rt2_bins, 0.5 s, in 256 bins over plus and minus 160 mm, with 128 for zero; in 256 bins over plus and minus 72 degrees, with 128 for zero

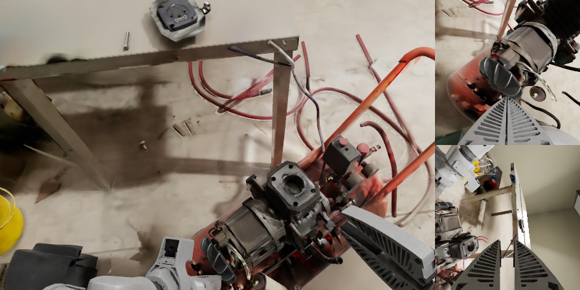R 540 42 865, 63 73 -29, 33 9 94, 26. L 485 253 515, 32 -29 -90, 0 -95 31, 0. Camera 363 142 1353, 47 19 -86, 21 -97 -10

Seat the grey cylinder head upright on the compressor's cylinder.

0 128 128 128 128 128 128 196 121 146 159 127 126 131 255
